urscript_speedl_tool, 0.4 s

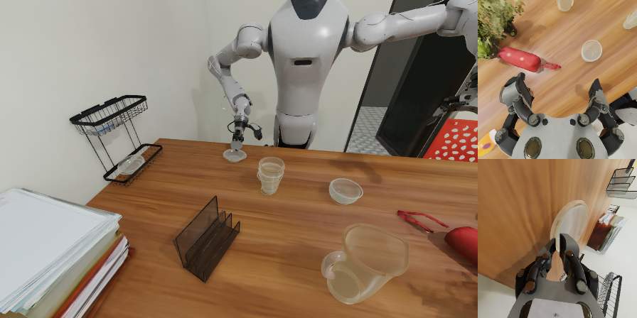R -32 533 829, -16 64 -75, -13 -77 -63, 7. L 578 263 458, -45 79 -42, -68 0 73, 113. Camera 565, -2 58 81, 100 4 0

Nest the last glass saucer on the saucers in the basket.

speedl(in_tool([-0.002, 0.027, -0.024, 0.00, 0.00, 0.00]), a=5) # right
rq_move(255) # right
speedl(in_tool([0.000, 0.000, 0.000, 0.00, 0.00, 0.00]), a=5) # left
rq_move(15) # left
